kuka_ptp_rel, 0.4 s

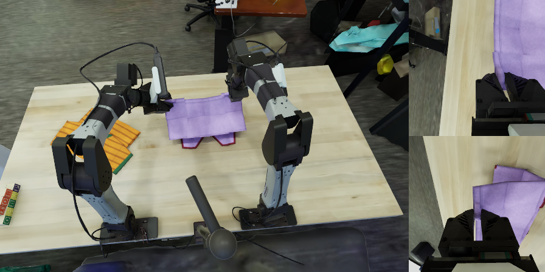R joints 11 109 106 -63 2 96, 456 -163 159, 39 4 -92, -92 -7 -39, 11. L joints -9 102 83 -36 35 75, 437 74 165, 38 -64 -67, -90 -9 -43, 12. Camera -112 -20 851, 48 -3 -87, -8 -100 -1

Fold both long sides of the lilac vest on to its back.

R: PTP_REL {A1 0.99, A2 -0.83, A3 7.14, A4 0.91, A5 -0.52, A6 -2.64}
R: GRIP(0.0)
L: PTP_REL {A1 -0.11, A2 -5.26, A3 1.62, A4 0.20, A5 -4.14, A6 -0.41}
L: GRIP(0.0)
